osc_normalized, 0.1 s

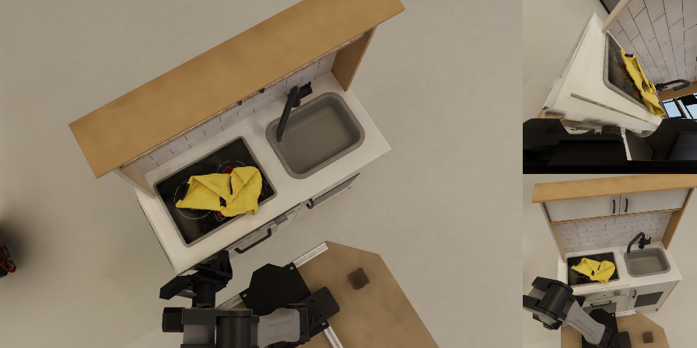R 232 99 -41, 81 -44 -39, -1 -67 74, 58. Camera 131 33 1182, 20 -12 -97, -51 -86 0

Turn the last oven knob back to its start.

[-0.014, 0.026, 0.027, 0.057, 0.003, -0.001, -0.58]
